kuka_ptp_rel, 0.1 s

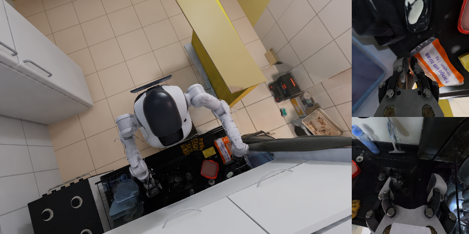R joints -82 -71 94 -127 -69 1 68, 478 -263 314, 84 12 -53, 14 -99 0, 91. L joints 58 -55 -81 -86 63 -37 -76, 521 396 207, 44 1 -90, -61 -73 -30, 0. Camera 273 -22 1631, -18 8 -98, 39 92 0

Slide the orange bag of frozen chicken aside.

R: GRIP(89.8)
L: PTP_REL {A1 -3.41, A2 -0.54, A3 3.41, A4 4.23, A5 1.80, A6 -2.09, A7 0.20}
